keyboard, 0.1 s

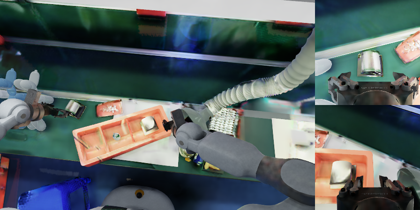R 51 987 323, -20 84 50, 93 0 37, 37. L -472 988 375, 16 91 39, 93 0 -36, 97. Camera 1120, 0 93 37, 100 0 0

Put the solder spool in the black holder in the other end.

R> x1 L> d1 f4 w2 x1
